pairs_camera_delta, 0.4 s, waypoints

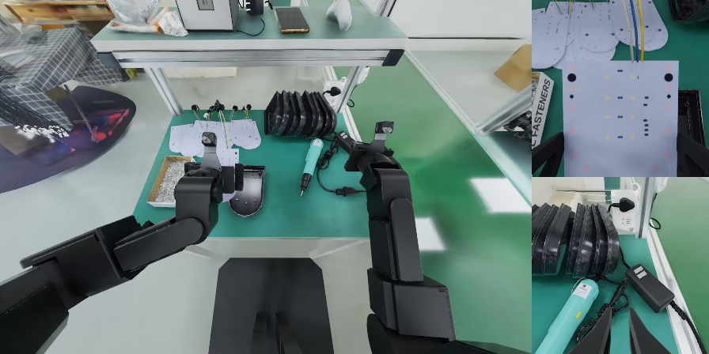R 266 -95 502, 2 -62 78, 100 2 -2, 14. L -126 -18 473, -2 -28 96, 100 3 3, 91. Base. Camera 537, 0 -50 -87

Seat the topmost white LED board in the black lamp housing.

R: position x=+0 y=+0 z=+0 grip=+1 | L: position x=+38 y=+47 z=-2 grip=-10 | base forward=-1 left=+0 turn_left=+0.0
